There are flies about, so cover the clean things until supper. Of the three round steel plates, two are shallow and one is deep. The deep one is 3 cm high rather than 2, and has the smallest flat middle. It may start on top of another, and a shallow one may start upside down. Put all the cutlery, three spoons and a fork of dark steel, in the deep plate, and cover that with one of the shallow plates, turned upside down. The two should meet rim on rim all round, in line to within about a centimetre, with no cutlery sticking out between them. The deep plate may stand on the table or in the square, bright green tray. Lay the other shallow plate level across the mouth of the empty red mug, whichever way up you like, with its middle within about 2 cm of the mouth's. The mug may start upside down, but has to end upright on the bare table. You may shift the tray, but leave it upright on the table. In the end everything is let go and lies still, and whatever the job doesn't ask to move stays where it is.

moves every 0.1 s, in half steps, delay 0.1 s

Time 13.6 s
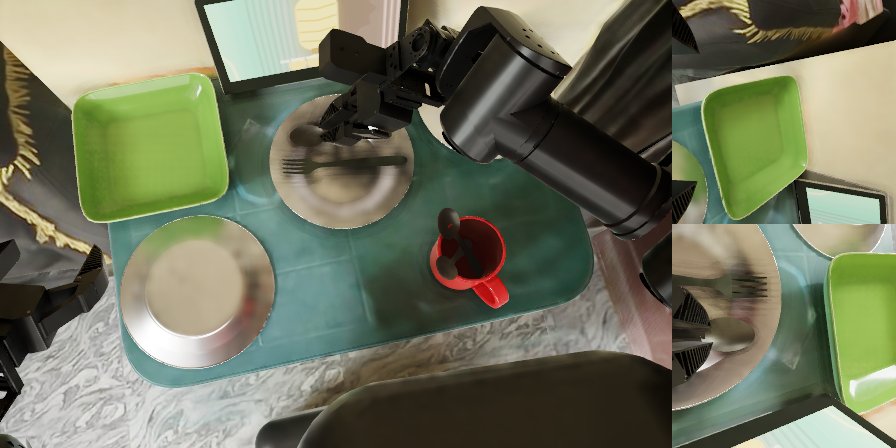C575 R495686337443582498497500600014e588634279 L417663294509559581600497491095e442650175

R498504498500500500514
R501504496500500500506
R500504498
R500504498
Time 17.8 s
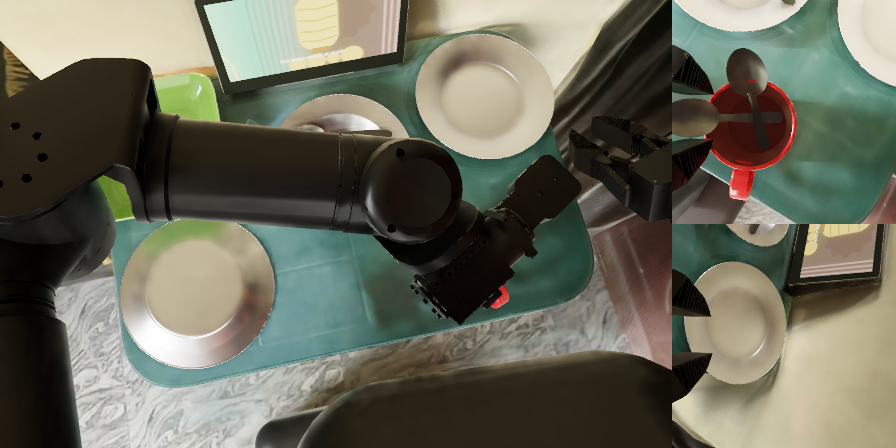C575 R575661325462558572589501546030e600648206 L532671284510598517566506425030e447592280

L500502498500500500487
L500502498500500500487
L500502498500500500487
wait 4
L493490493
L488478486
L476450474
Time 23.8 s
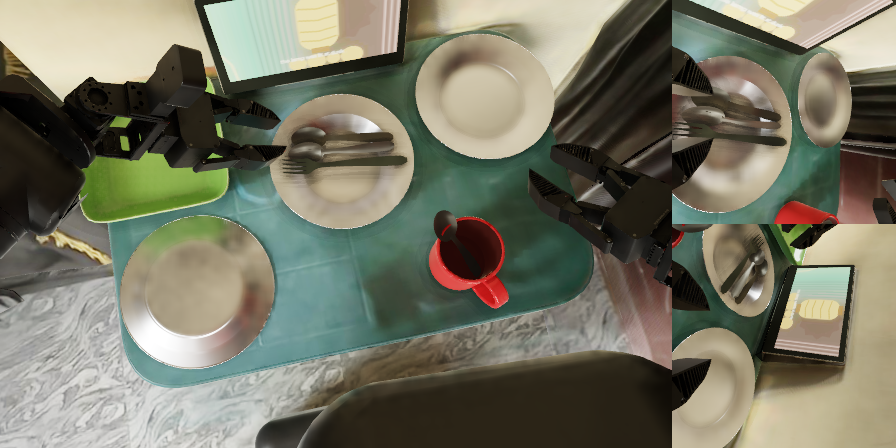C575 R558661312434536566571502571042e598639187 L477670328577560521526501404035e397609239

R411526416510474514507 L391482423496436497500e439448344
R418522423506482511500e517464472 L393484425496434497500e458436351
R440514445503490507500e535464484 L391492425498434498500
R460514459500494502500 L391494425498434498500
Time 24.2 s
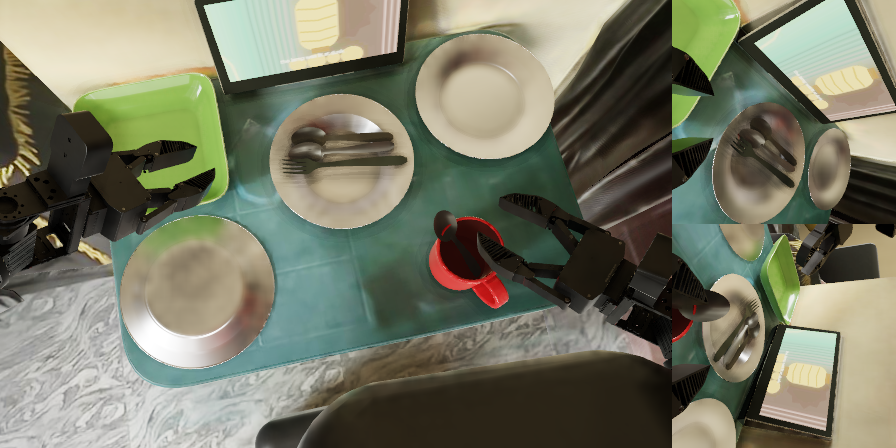C575 R542665297422525557559501581050e601631179 L453664316559559555569500427035e385596210

R481506481 L391500423496434497500
R491502492e535486510 L389502423496434497500
Re544484515 L396506428497440495500
R497504495 L404508433497446495500
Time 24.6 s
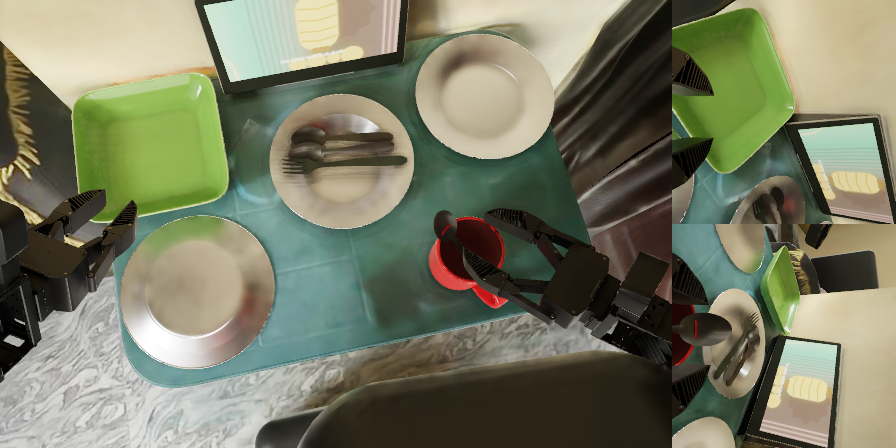C575 R539665294421525556558501582050e605627179 L427662301523558578596498473035e385577190

R498504498 L433506452496462497500
L461504467498478498500
Re519492509 L484500485500492498500
Re519492509 L495504493e499490506
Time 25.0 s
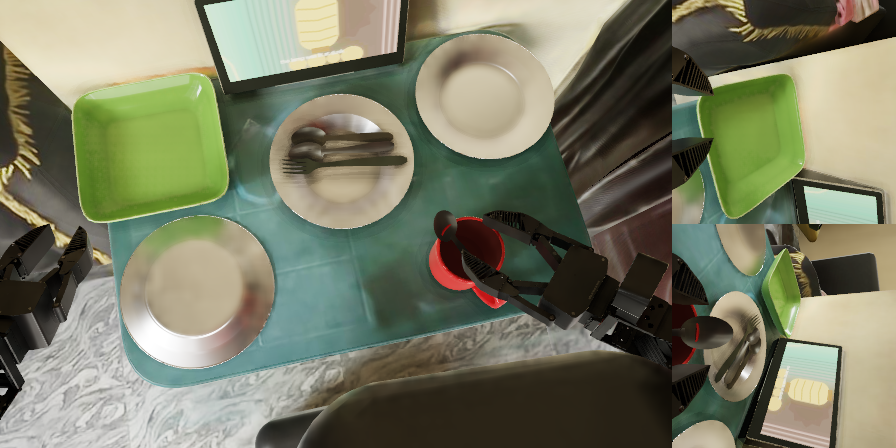C575 R539666294421524556558501582050e608626180 L416663294508558581600497492035e387571186

Le499494508
hold
hold
hold
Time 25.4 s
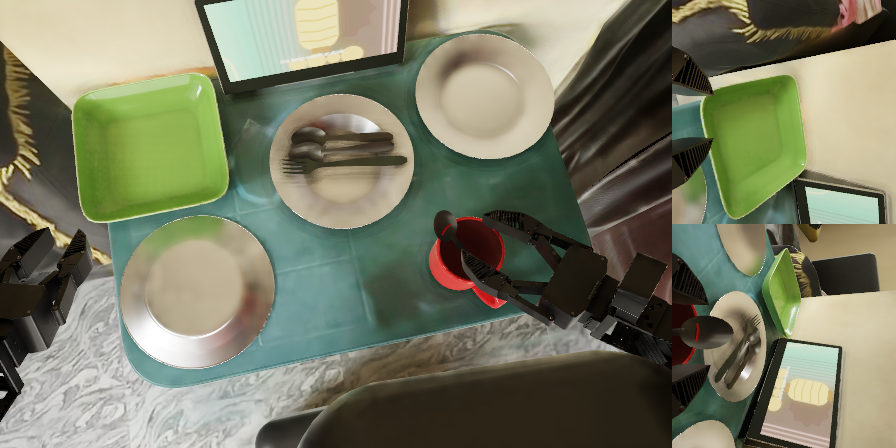C575 R539666293420525555557501582050e609626181 L417663294509558581600497491035e387570186

R485504508498498502500
R471510517495494503500
R463510524497496504500
R465510525
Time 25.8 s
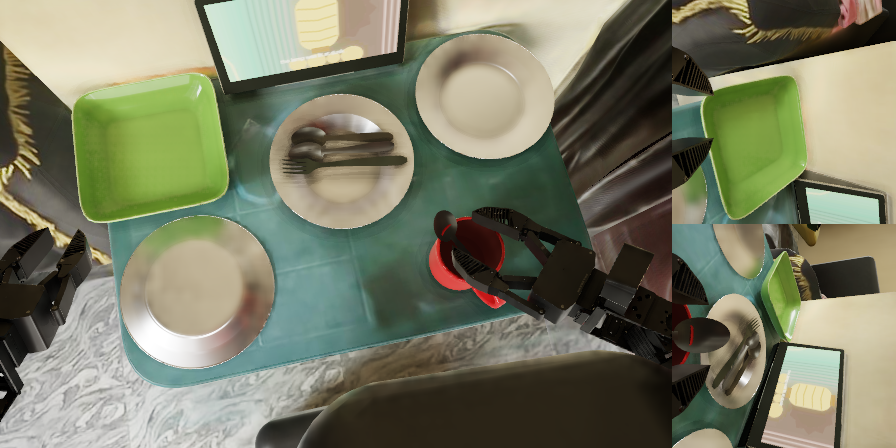C575 R535667295419525553556504583050e610629183 L417663294509558581600497492035e387570186

R473508518500498500494
R480506513500498500494
R490504509500500498460
R497502504500500498463
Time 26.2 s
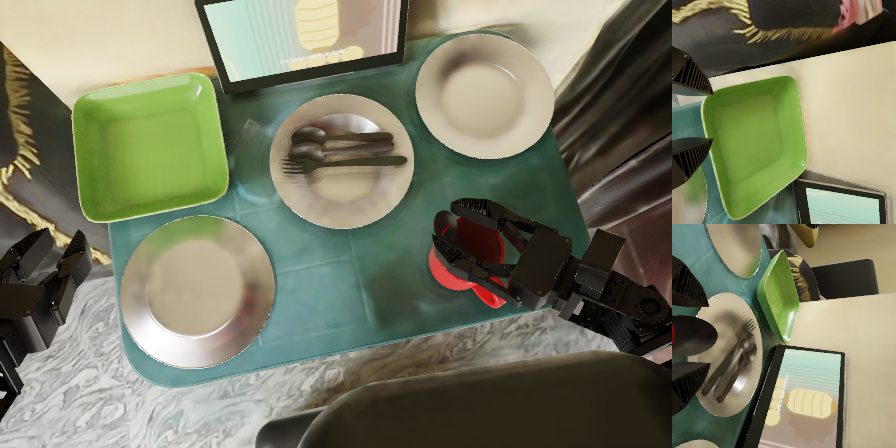C575 R530669299418524552555504583042e609633188 L417663294509558581600497492035e387570186

R500498502500500500472
R498498502500500500487
R498498502500500500487
R500498500500500500487
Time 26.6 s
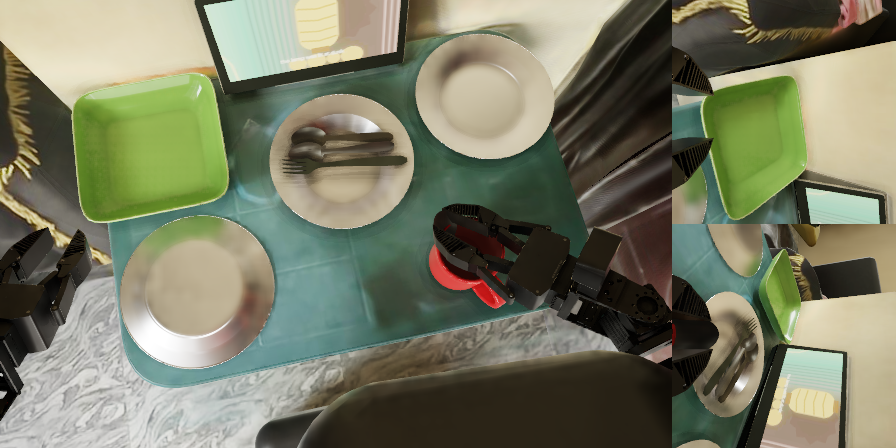C575 R530669299419525552555505583023e608633188 L417663294509558581600497492035e387570186

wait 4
R493490505
R488478510
R472454520
R463440526
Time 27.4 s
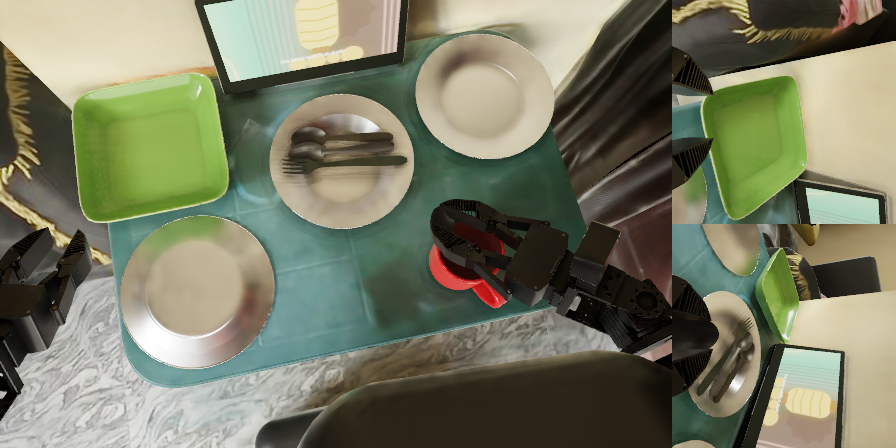C575 R528667300419526553555505583023e609634189 L417663294509558581600497492035e387570186

R457420527
R459414528
R455416527503494496490
R453424527499490492490
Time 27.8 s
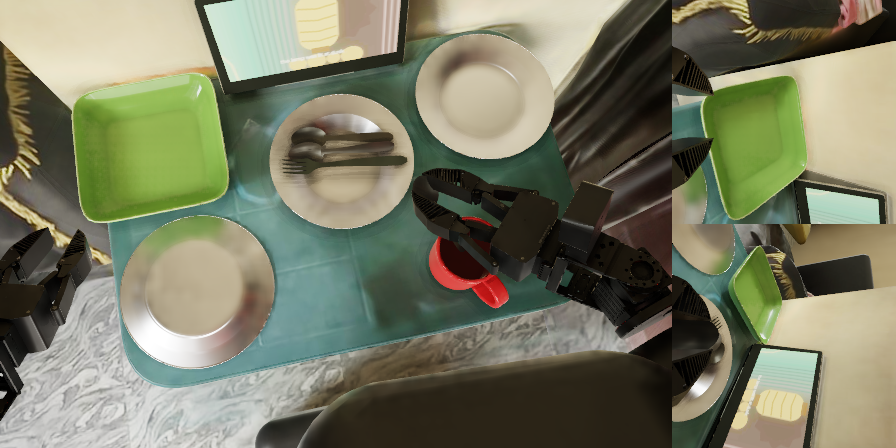C575 R520651306419527551555505584023e608641203 L417663294509558581600497492035e387570186

R439472528492472476490
R426520530486458461490
R423550536484452453490
R421562535482450452490
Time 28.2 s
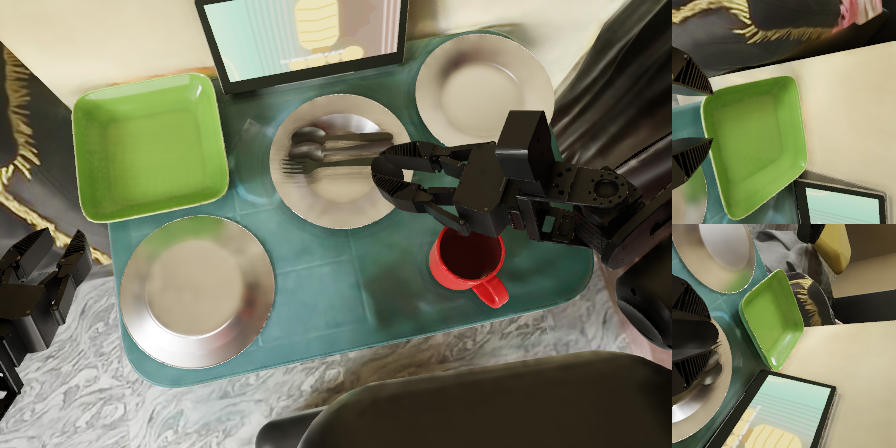C575 R508653310418548530537505593023e608645233 L417663294509558581600497492035e387570186

R425576536481452454490
R427588534481454454490
R438590530483460457490
R445586527486464461490
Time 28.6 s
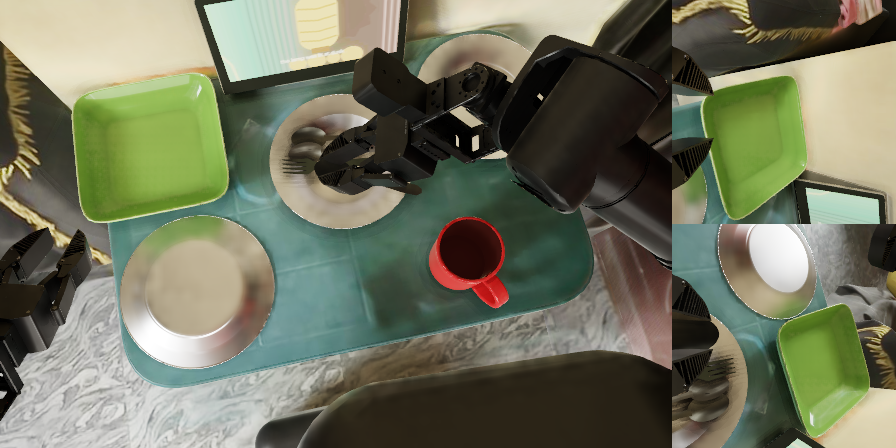C575 R492671316436576491503514599023e596634275 L417663294509558581600497492035e387570186

R464564520490476472490
R479544515495486483490
R492520509497494491490
R497508504
